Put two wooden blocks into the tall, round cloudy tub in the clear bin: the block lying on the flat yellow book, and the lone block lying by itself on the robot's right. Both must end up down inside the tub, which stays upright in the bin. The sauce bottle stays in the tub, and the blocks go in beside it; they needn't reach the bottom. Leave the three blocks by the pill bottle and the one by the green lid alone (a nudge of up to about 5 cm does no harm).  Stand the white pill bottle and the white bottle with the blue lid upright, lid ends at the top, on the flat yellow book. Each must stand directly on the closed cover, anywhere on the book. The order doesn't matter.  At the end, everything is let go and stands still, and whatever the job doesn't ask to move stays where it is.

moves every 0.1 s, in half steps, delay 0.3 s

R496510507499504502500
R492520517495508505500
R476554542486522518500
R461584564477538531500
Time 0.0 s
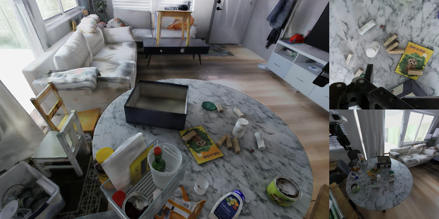C539 R595542331508598520423519439087e661488223

R452610585467550538494
R452622598461558539494
R449626603455562539489
R445622606452564536494
R442616607449564532489
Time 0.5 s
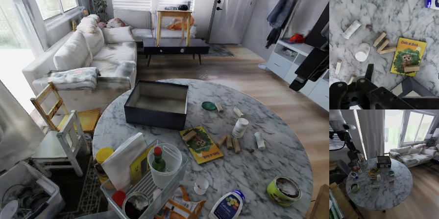C539 R589556339494600506411497455081e656485233

R441612611448564529494
R439614612442562524488
R439616614442560522494
R441618613436556517490
R440618609432552516495
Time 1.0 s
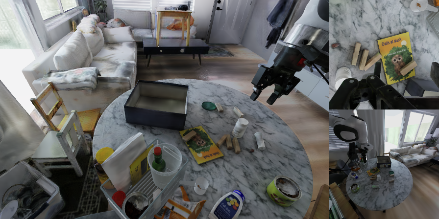C539 R579579354469593482405468498068e641482259

R440618609429550513493
R438620610427546513500
R438624608424542510500
R437624606422540511500
R434626602423534508500
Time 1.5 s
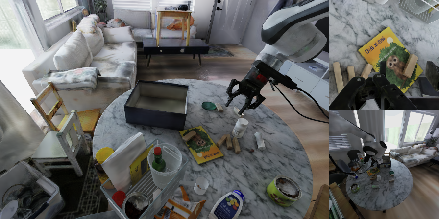C539 R569601370449577461417466543055e624496291

R433626599423532506500
R441612580435524505500
R447598564445516504500
R461564546464508504500
R471532532478504502500
